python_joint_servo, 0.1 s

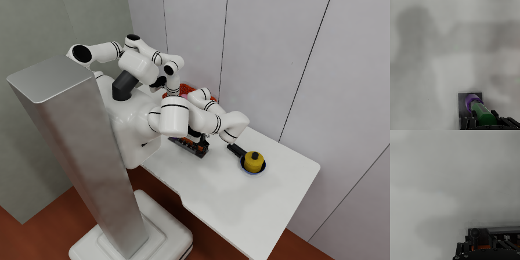R joints 47 96 -133 -98 -126 -93 67, 257 -139 63, 0 0 -100, -3 100 0, 36. L joints -81 -98 -37 -79 101 -85 189, 285 59 130, 1 9 -100, 100 0 1, 28. Camera -392 -618 1027, 55 43 -72, 62 -79 0
right.servo_j([0.826, 1.679, -2.315, -1.707, -2.199, -1.618, 1.177])
right.gripper.move(0.036)
left.servo_j([-1.419, -1.717, -0.638, -1.381, 1.768, -1.477, 3.305])
left.gripper.move(0.028)

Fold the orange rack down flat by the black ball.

left.servo_j([-1.409, -1.730, -0.627, -1.370, 1.780, -1.462, 3.308])
left.gripper.move(0.001)
